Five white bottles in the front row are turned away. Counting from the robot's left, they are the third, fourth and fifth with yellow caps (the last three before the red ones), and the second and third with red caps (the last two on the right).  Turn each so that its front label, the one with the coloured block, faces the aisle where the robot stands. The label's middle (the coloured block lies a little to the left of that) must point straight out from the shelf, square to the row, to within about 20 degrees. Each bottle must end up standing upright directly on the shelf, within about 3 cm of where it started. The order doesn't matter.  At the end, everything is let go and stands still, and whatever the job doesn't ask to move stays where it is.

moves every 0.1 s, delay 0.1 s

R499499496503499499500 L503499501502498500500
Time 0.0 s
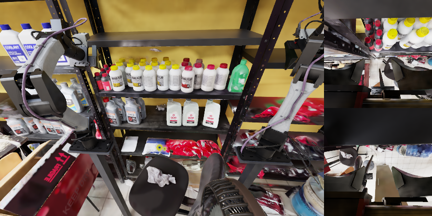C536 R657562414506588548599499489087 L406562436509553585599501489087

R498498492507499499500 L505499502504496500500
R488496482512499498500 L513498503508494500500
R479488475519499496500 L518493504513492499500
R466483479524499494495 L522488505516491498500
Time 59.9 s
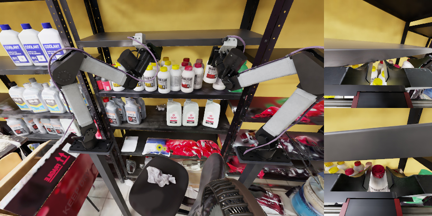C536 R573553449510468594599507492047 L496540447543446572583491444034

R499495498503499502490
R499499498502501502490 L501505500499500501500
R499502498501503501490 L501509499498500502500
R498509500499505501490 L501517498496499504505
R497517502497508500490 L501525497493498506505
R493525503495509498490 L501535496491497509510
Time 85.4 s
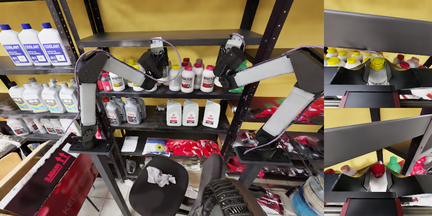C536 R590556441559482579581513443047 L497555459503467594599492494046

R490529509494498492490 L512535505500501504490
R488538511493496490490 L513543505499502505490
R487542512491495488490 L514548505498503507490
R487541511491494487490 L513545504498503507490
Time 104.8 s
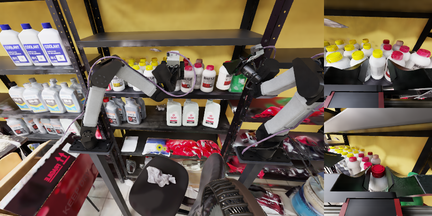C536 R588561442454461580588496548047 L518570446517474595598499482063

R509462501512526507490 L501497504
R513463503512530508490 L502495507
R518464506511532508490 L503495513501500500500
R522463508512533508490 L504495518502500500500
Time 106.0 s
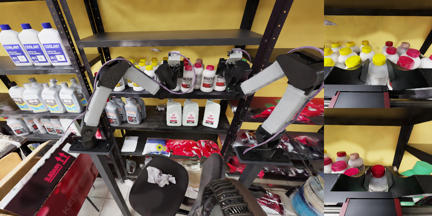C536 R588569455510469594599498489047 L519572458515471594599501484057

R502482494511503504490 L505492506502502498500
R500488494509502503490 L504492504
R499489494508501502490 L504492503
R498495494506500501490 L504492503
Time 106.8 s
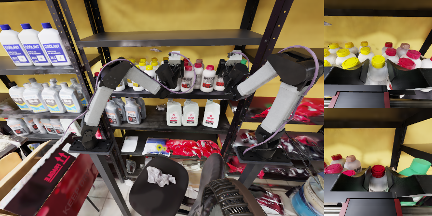C536 R589570456514463592599501485047 L520571460516469594599500483057

R496506494 L502497500
R495503495
R495500495
R495497495
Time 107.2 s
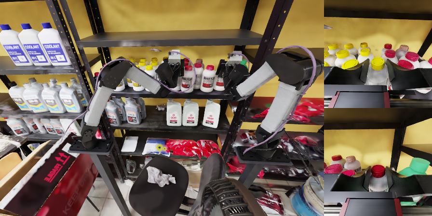C536 R589570456514462591599502485047 L520570460516469594599499483057

R495498495498498499514 L500500500499500500472
R495498495498498499510 L500501500499500501472
R495498495498499499508 L500500500500500501482
R495501496497499498500 L500500500500500500482
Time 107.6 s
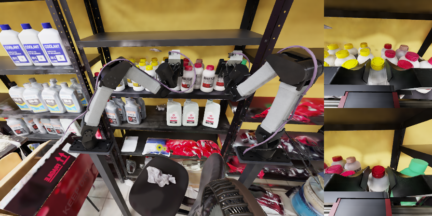C536 R589568455514461591599502485057 L520570460516469594598499483047

R495503497497499498500 L500500500500500500482
R496504498496499498500
R498507500496500498500
R499508500496500498500
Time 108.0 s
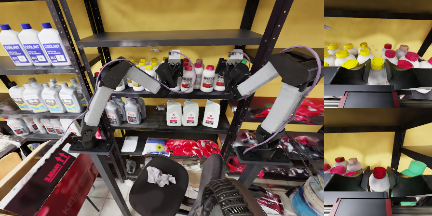C536 R588567454513462591599502487057 L520570460516469594598499483047

R500507501
R500506500
R500504500
R500503500
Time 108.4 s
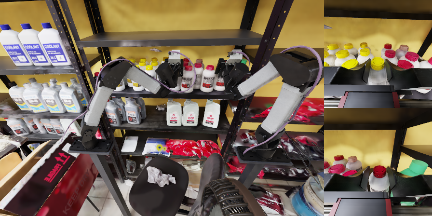C536 R588568455513463592599500486057 L520570460516469594598499483047

R500503499
R500502499
R500502499
R500502499
R500502499
hold
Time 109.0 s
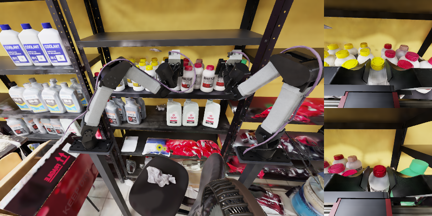C536 R588569454513464593599500486057 L520570460516469594598499483047

hold
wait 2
R500499495 L499488498502501497490
R500499491 L498476497505502493490
R499502483500501501500 L496463495507502490490
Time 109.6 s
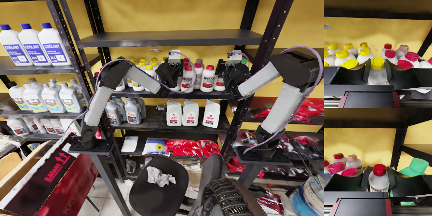C536 R588570453512465593599500487057 L520570460516469594598499483047

R499504477499502500500 L495451493509503487490
R499509469494502501500 L493441491510503485490
R500511465489503501500 L490432489511503483490
R503512461484504501505 L489432486511503484490
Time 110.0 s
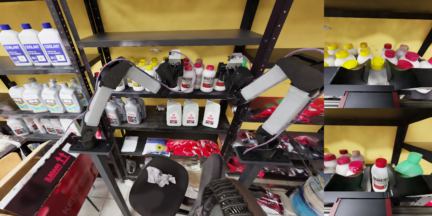C536 R585570441510469595599500490058 L521570460516470594598500483047

R504517461480505501505 L487433483510502484490
R505523476482505500500 L487433483510502484490
R505530478480505499500 L485434480510500484490
R503533476479505498500 L484436477509499484490
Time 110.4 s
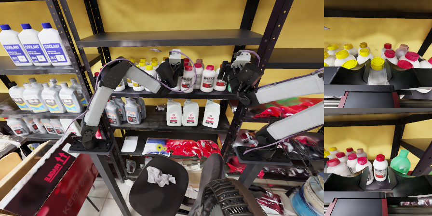C536 R585570432511479597599501489061 L521570460517470594598500483047

R501526472481504500500 L483438473508497485490
R503518473485504501500 L482441470508496485490
R504515482488505501500 L482443470507495485490
R503508488491504501500 L481445471507495485490
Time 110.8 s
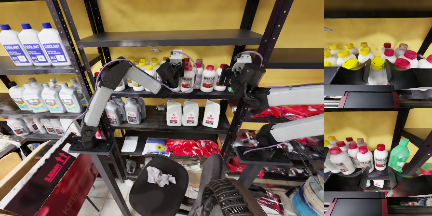C536 R583575423509493599600500491061 L521570456514471594599503486047

R504502495494504501500 L484447473507495485490
R504496499498504502500 L486449474507496485490
R504491501500504503500 L487450479507497485490
R502489502501503504500 L488451483507498485490
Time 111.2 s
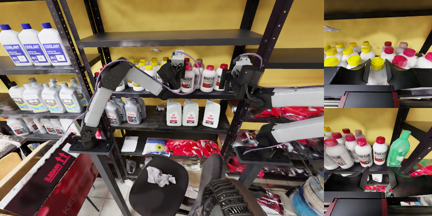C536 R583578421510498599599497490061 L521570452511472595599505490047

R502488502501503504500 L488464488506498486490
R502487502502503504500 L490477491505497488490
R501489502502502503500 L491477491505498488490
R501495502 L493486491505499490490
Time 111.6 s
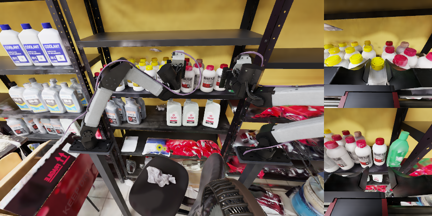C536 R584575421512498599599500488061 L519570452508472596600503493047

R500498501 L495494492504499492490
L496496492504500493490
L497501492503500495490
L498506493502500496490
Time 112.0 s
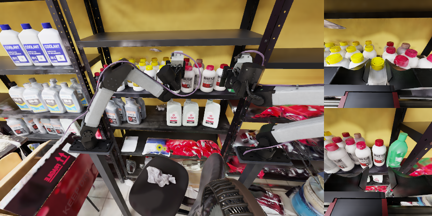C536 R584575421513497599599500487061 L519570452506470595600501494047

L499510493
L500512493501500498490
L501513494
L501509494
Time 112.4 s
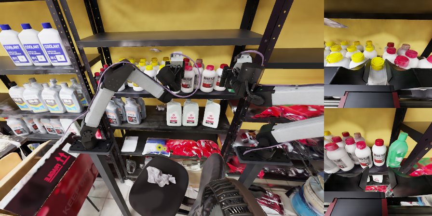C536 R584575421513498599599500487061 L518570451505469595600499495047

L501506494
L501503494
L501501494
L501501494
L501501494499501500518
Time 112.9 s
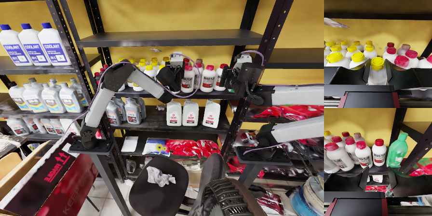C536 R584575421513498599599500487061 L518570451505469595600499495047

L501501494499501500518
L501501494499501500515
L501500494
L501500494
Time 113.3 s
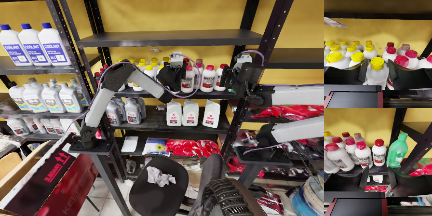C536 R584575421513497599599501487061 L518570451505469595600499494063

L500500494
L499500495
L498499497
L497497499
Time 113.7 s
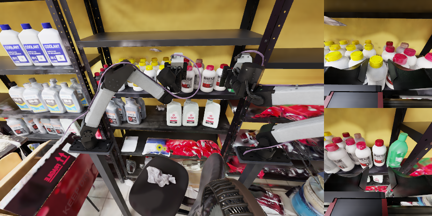C536 R584575421513497599599501487061 L519571450507469595600500493063

L497496500
L497496500
L497496500
L497496500
L497497500
L498498500
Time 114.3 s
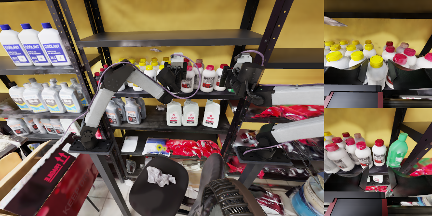C536 R584575421513497599599501487061 L519570450506469595600499494063

hold
hold
hold
L503499502499505501507
L505497503499509501507
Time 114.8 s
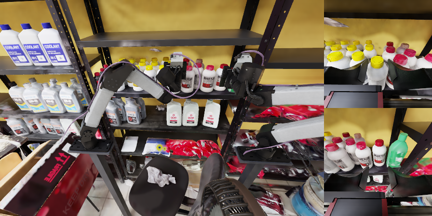C536 R584575421513497599599501487061 L518571449507471595600499493068

L506496503499516501500
L508495503499522500500
L508498505499526501500
L510500505498528501500
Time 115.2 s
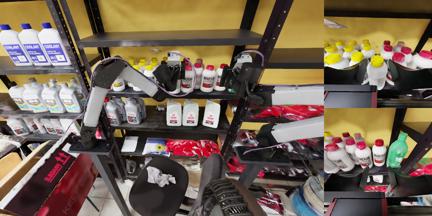C536 R584575421513497599599501487061 L517569449523473593597499476070

L512502502498529502494
L514504499498530503494
L514505498498530503491
L512505498498529502495
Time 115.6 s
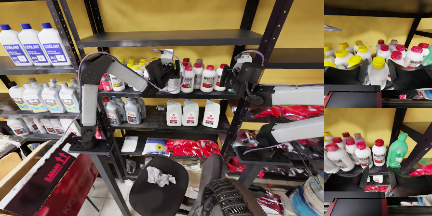C536 R584575421513497599599501487061 L518570450546477586588501453062

L509504499498524502500
L506502500499520501500
L506500499500514500500
L505499498500509499500
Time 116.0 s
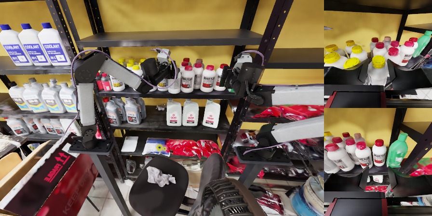C536 R584575421513497599599501487061 L518571450560480578579501439060

L504498498501506499500
L502496500501504499500
L501495501502502498500
L500494502502502498500
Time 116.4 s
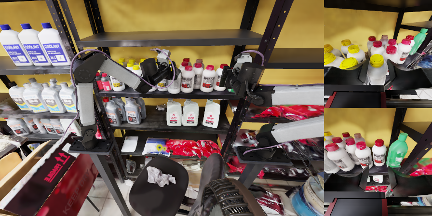C536 R584575421513497599599501487061 L519572449563481576577501436060

L499493502
L499494502
L499494501
L500494500
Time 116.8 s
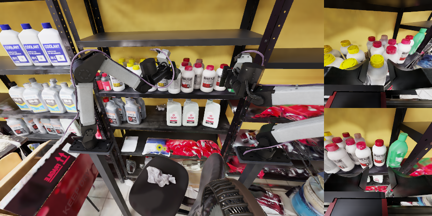C536 R584575421513497599599501487061 L519572449563481575576501436060

L500495500501499498468
L500496500501499499468
L500498500500499499481
L500498500500499499482
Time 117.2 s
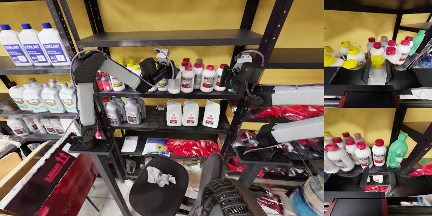C536 R584575421513497599599501487061 L519571450563480575577500436047

L500498500500499500482
L500498500500499499482
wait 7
L500498501
hold
hold
hold
hold
hold
L499482499504500495490
L497465497507501490490
L495448495510501486490
L492432493513501482490
L490424492514501480490
L490425493514501480490
L490425493513500480490
L491426492513501481490
L490428492513501481490
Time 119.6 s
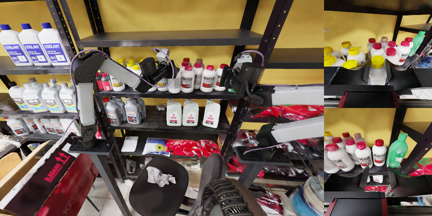C536 R584575421513497599599501487061 L519570450563478575577500436047

L488421492514500480490
L488422491514500480490
L488425491513500480490
L487435493511497483490
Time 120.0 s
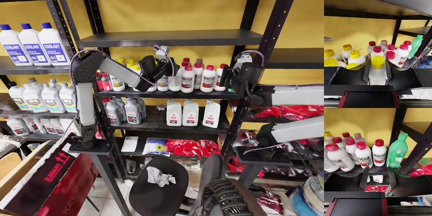C536 R584575421513497599599501487061 L519563450561473574577498436047

L487444496508494486490
L488452497505488487490
L490457496503484488490
L492467495501480490490
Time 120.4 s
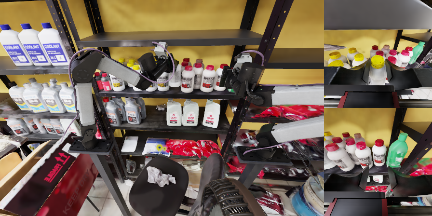C536 R584575421513497599599501487061 L517559451552470580583495444047

L493479496499478493490
L494492500498476496490
L497504503496475498490
L498510503496475500490
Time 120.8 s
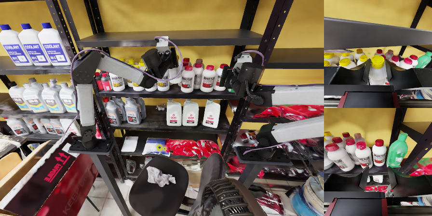C536 R584575421513497599599501487061 L516556449529472592594491468047

L498509501496475500490
L498503499497476500490
L499498498498476500490
L501498497499479500490
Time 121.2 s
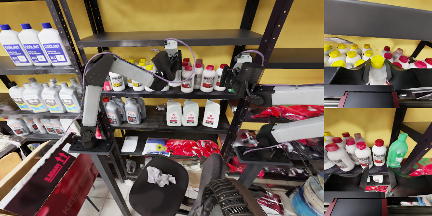C536 R584575421513497599599501487061 L516558450504477597599491494047

L504503497499481502490
L506507497500487504490
L509509497500492506490
L510516498501498508490
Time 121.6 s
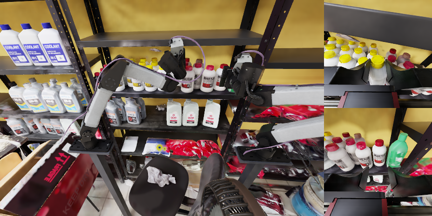C536 R584575421513497599599501487061 L516559450486480597599488512047

L513521499501501508490
L515527500501503510490
L517532501501505511490
L518527501502506512490
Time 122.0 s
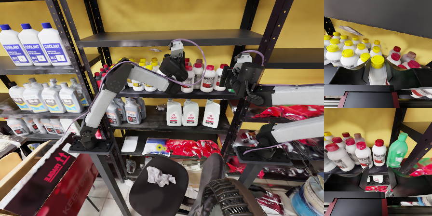C536 R584575421513497599599501487061 L514564449481483597598488517047

L518526501503506512490
L519526501503507513490
L519527501503507514490
L518526501502507514490
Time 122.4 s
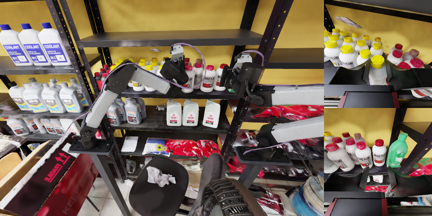C536 R584575421513497599599501487061 L514569450480484597598488518047

L518522501503507513490
L518512501503507513490
L517504501503507513490
L517503501503507513518
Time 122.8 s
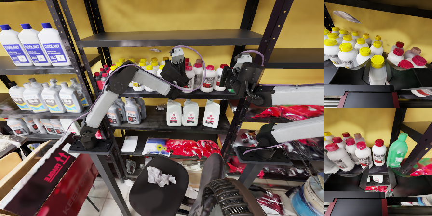C536 R584575421513497599599501487061 L514570449480485597598488519048

L517504501503507513518
L517504501503507513515
L515508501502506514500
L514510501501505514500
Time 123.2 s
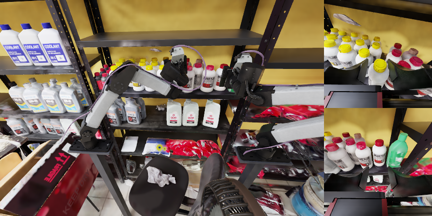C536 R584575421513497599599501487061 L516568449482482597598487516064

L514511501500505515500
L512512501499504514500
L511513501499503513500
L508514501498502512500
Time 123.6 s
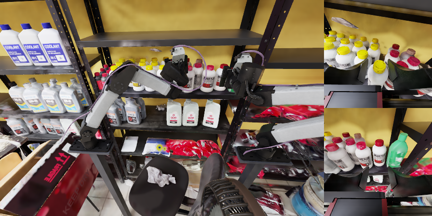C536 R584575421513497599599501487061 L517567450485479597599489513064

L506514500498501510500
L504514500497500508500
L502511501498500505500
L501508501498500503500
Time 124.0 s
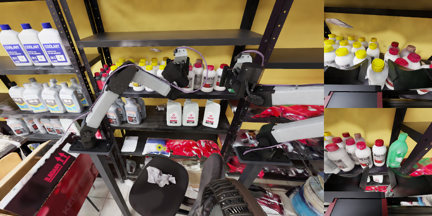C536 R584575421513497599599501487061 L519569449489479597599498511064

L500506501
L500502501
hold
L499500500501499497500
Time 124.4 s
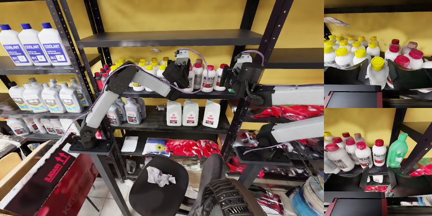C536 R584575421513497599599501487061 L519570450489480597599501511064

hold
L502498500501504498506
L506496500501509498506
L507496499501517499500
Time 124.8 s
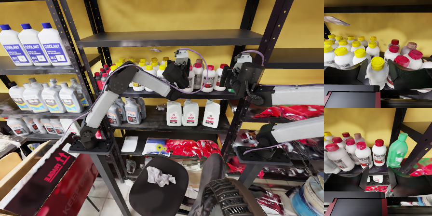C536 R584575421513497599599501487061 L520573449494480598600502507070

L505487498501522497500
L504483498501526495500
L506483499501528495500
L504486501501528495500
